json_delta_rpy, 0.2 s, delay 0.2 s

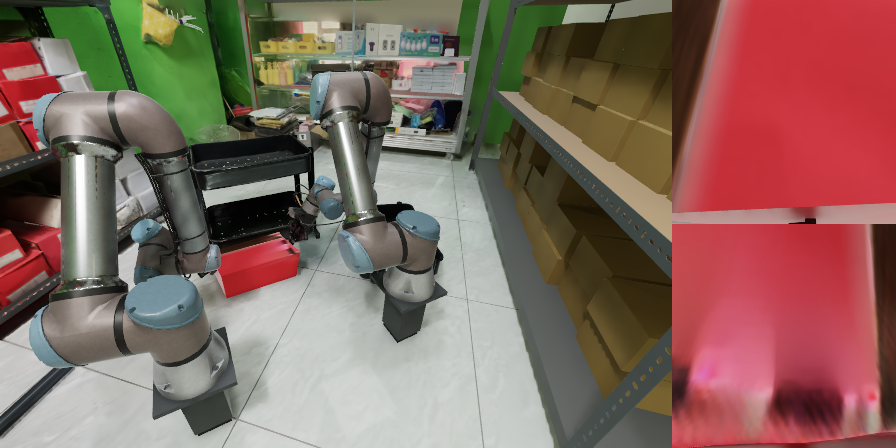R 503 -95 98, 12 49 -86, 97 12 21, 0. L 461 227 99, 24 -45 -86, -97 -13 -20, 0. Camera -499 191 835, 76 -38 -53, -44 -90 0

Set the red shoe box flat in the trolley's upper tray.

{"right": {"position": {"x": 0.4, "y": 0.5, "z": 0.1}}, "left": {"position": {"x": -0.1, "y": -0.6, "z": -0.1}}}
